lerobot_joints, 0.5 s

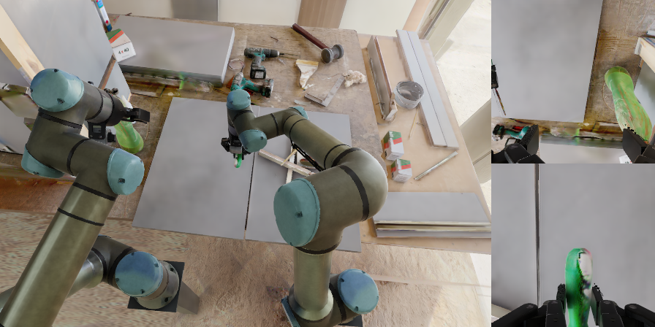R joints 114 -67 97 -119 -90 28, 489 64 173, -2 0 -100, 5 100 0, 29. L joints 72 -127 112 -105 -82 -16, 375 365 505, 50 -1 -86, -1 100 -2, 88. Camera -127 18 1151, 51 1 -86, 7 -100 2
{"right_j1.pos": 114.4, "right_j2.pos": -67.0, "right_j3.pos": 96.7, "right_j4.pos": -118.8, "right_j5.pos": -90.1, "right_j6.pos": 28.1, "right_grip.pos": 33, "left_j1.pos": 72.4, "left_j2.pos": -127.3, "left_j3.pos": 111.9, "left_j4.pos": -104.5, "left_j5.pos": -82.1, "left_j6.pos": -15.8, "left_grip.pos": 100}

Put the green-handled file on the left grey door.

{"right_j1.pos": 116.0, "right_j2.pos": -62.1, "right_j3.pos": 98.4, "right_j4.pos": -126.1, "right_j5.pos": -90.2, "right_j6.pos": 29.3, "right_grip.pos": 6, "left_j1.pos": 72.4, "left_j2.pos": -127.3, "left_j3.pos": 111.9, "left_j4.pos": -104.5, "left_j5.pos": -82.1, "left_j6.pos": -15.8, "left_grip.pos": 100}
